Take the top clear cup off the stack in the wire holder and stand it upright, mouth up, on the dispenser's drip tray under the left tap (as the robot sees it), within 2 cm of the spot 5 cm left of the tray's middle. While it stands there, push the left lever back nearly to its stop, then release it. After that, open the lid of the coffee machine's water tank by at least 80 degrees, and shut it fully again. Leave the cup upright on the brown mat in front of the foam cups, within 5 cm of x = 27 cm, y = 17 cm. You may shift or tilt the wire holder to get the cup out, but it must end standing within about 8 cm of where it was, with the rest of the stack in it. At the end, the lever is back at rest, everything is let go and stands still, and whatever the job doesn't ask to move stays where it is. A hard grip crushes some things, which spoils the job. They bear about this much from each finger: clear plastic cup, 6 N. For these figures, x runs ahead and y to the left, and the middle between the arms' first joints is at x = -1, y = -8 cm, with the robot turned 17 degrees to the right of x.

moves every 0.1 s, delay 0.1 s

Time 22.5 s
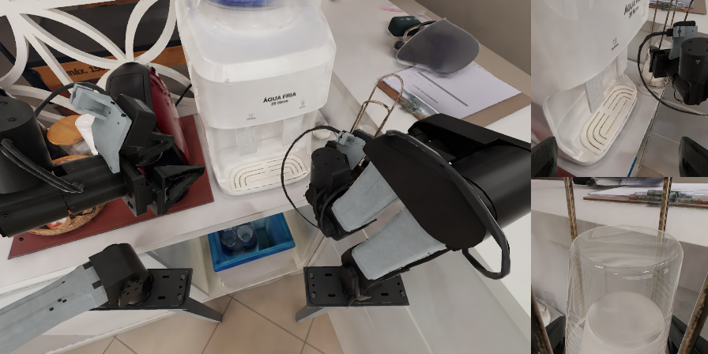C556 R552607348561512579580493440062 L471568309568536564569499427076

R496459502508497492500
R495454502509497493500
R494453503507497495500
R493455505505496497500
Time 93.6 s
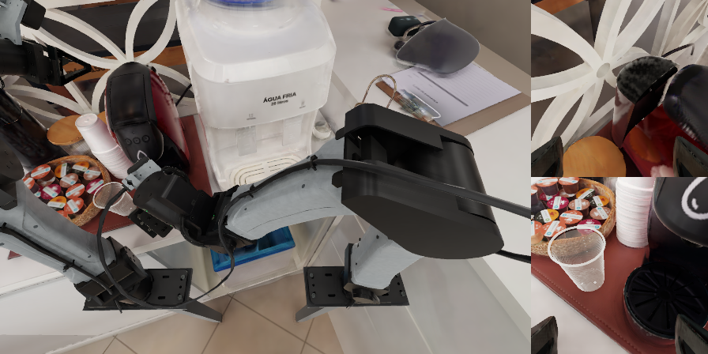C556 R438608312429549551555493583075 L400571374541553575589497454069

done
